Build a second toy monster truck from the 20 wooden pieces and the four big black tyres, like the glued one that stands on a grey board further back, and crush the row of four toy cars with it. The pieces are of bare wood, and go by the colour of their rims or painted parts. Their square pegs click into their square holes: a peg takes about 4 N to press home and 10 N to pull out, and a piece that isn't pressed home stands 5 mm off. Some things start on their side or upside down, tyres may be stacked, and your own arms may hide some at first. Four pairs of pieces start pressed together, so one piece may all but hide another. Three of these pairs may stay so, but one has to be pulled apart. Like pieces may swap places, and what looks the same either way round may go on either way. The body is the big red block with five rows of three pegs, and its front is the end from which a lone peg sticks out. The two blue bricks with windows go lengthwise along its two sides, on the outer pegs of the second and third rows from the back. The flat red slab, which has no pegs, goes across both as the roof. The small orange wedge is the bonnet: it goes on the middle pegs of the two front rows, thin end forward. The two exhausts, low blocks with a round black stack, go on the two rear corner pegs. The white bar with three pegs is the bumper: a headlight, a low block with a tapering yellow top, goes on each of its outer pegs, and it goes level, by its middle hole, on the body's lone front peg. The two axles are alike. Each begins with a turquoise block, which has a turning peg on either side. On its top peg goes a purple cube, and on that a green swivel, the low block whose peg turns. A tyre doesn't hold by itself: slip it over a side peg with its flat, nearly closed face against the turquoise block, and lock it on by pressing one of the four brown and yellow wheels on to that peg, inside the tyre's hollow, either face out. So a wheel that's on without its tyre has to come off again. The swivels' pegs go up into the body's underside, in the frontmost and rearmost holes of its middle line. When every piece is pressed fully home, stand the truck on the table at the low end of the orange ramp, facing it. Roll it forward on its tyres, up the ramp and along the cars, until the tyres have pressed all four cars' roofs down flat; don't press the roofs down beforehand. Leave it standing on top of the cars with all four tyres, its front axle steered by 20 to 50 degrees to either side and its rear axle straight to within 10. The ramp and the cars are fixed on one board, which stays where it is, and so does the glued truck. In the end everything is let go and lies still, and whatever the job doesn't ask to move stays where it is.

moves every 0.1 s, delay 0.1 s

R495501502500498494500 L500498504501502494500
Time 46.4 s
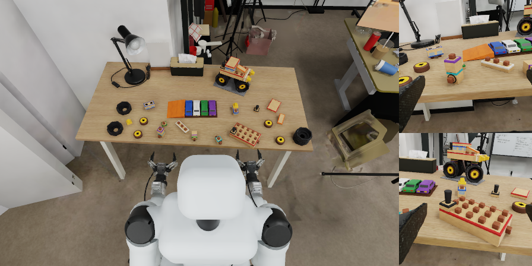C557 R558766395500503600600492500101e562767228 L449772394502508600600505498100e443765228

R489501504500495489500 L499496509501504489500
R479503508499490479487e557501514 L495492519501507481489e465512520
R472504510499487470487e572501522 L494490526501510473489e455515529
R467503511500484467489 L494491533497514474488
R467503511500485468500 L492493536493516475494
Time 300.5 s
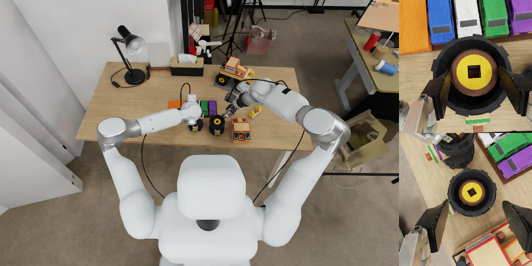C557 R527753439456586524548500588060e597652345 L489775449504586551600499494051e410691365

L500507499
L500508499
L499510499
L499512497
L499514495
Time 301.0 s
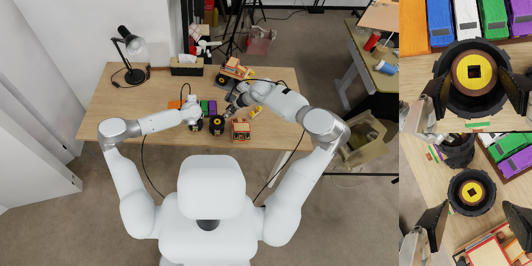C557 R527753439456586524548500588060e597652345 L490775450504585552600499494051e410692365

L500500500500500500490
L500500500
hold
L500502499
L500502499
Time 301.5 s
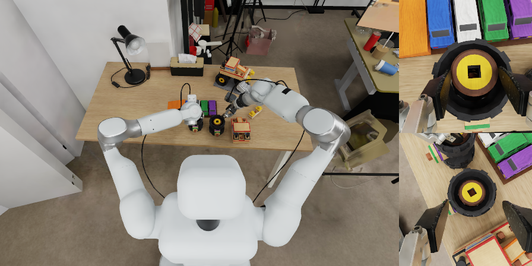C557 R527753439456586524548500588060e597652345 L490775451504585552600498495051e410691364

L500502499
L499492497
L499481494
L498469482
L500462470500501500490
L501485464e483503490
L501510463500501500490e484517493
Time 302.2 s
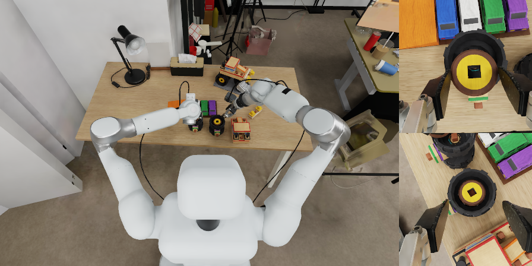C557 R527753439456586524548500588060e597652345 L488765442503586551600500495051e406687362

L502518473
L504506489
L502497500
L501497501
L501497501
L501498500
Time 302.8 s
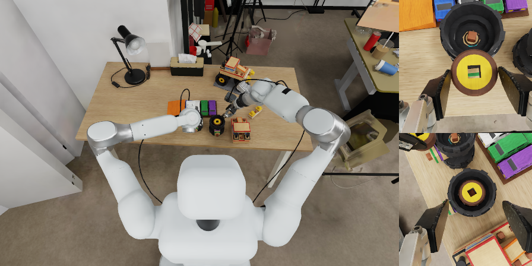C557 R527753439456586524548500588060e597652345 L488769434503587550600500494051e403691360

hold
hold
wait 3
L500500505500502500490
L501500509500505500490
L500501519500509500490
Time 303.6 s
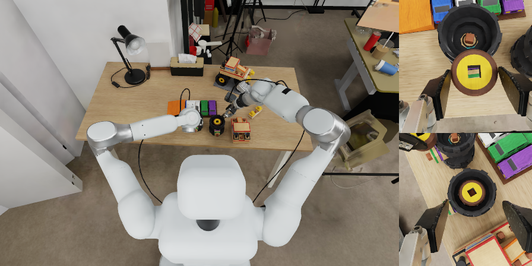C557 R527753439456586524548500588060e597652345 L489769435505586550600500492051e403691360

L500502527499512500490
L497503531499512500490
L496504531500512500490
L496510519500507500490
L495516509499502501490e504492502
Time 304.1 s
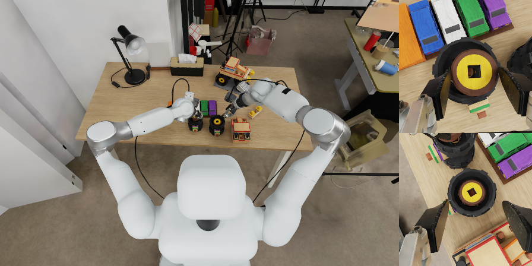C557 R527753439456586524548500588060e597652345 L490768448516586549595499470051e402691360

L497519501e505488502
L495515501
L496508501
L499504500
L499503500
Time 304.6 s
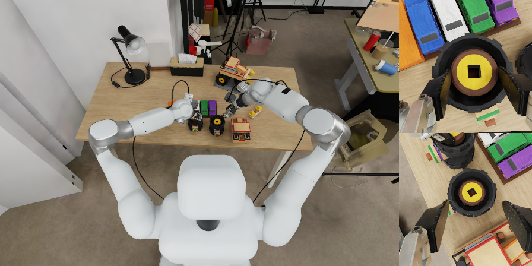C557 R527753439456586524548500588060e597652345 L490774449517586548595499468051e404690361

L499502500
L498502500
L498503500
L499502500
hold
L500501500
L500502501500501499490
L500503501
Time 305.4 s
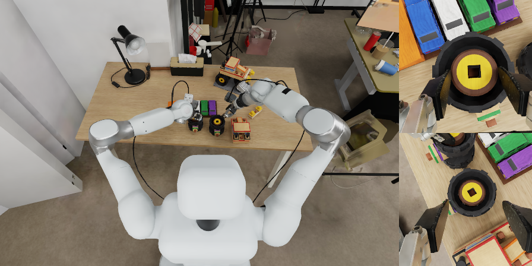C557 R527753439456586524548500588060e597652345 L490775449517586548595499468051e404689361

L498505501e505487501
L499505500e507483501
L497506499
L498508498
L498510497
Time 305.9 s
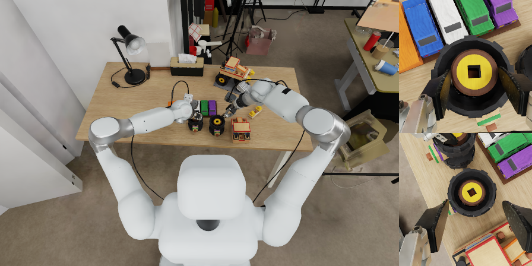C557 R527753439456586524548500588060e597652345 L490775450518586549595498468051e405685361

L498512496e506492502
L498514494e507490502
L500500500500500500490
L500500500
L500502499
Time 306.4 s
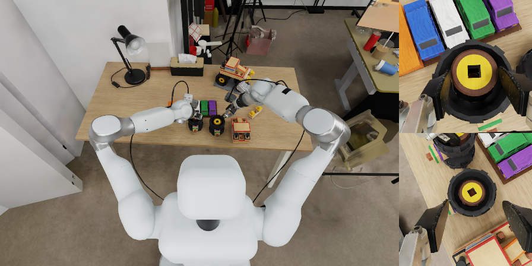C557 R527753439456586524548500588060e597652345 L490775451518585550595498468051e406682361

L500502499
L500502498
L500502498
L499491496
L498481494
L494468484
L491460473501500501490
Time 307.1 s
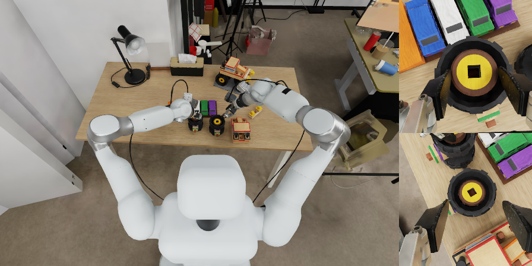C557 R527753439456586524548500588060e597652345 L489772448518586548595498469051e405680359

L492481466500501501490e482482481
L493506464e484493485
L493515475
L497506490
L501497502
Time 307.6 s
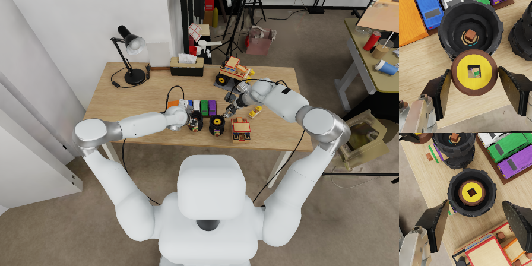C557 R527753439456586524548500588060e597652345 L484769434517587547595499468051e398675352

L501496502
L500496502
L500496502
L501497502
L501498501
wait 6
L495486504500512501490
L490472507500524501490
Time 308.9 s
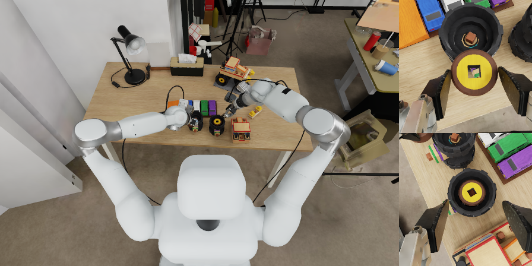C557 R527753439456586524548500588060e597652345 L485768434519586547593499464051e397675352

L483480514500525499490
L484498514500524499490e497488491
L481520509499519501490e504491500
L482527508499515502490
L488520504499508501490
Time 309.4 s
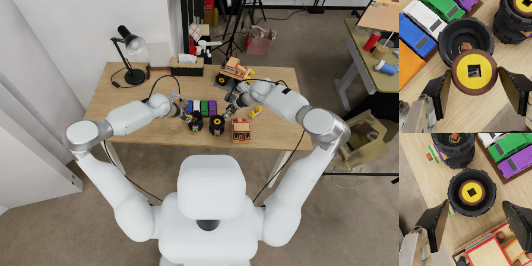C557 R527753439456586524548500588060e597652345 L481764439538586535568500427051e393672347

L493510502
L497504500
L497503500
L497503500
L498503500
L499502500
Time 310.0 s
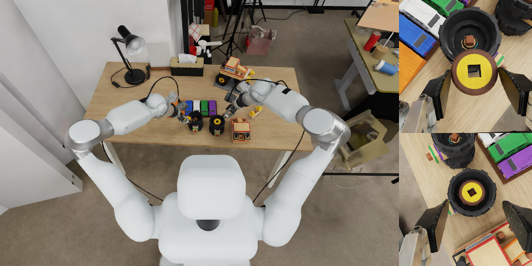C557 R527753439456586524548500588060e597652345 L478768440539586533565500424051e394673348

hold
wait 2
L503501502
L506501505
L514501512500502500490e522487513
L520500518e530485518
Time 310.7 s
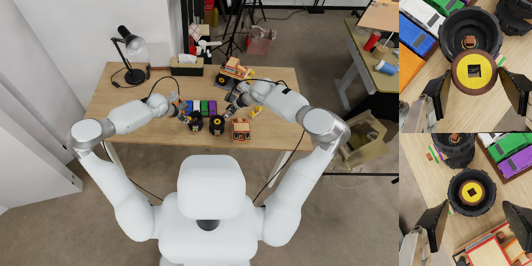C557 R527753439456586524548500588060e597652345 L480769441539586532565499424051e396672350

L518500521501502501490
L518500521501502500490
L512507514e523495513
L506510508e519493508
L497513503
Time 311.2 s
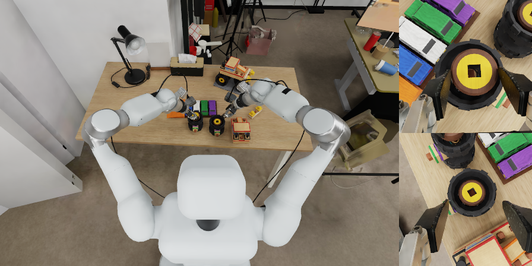C557 R527753439456586524548500588060e597652345 L490771448541586531562499422051e408669357

L496511502
L499507501
L500503500e505497501
Le505495501
L499498501
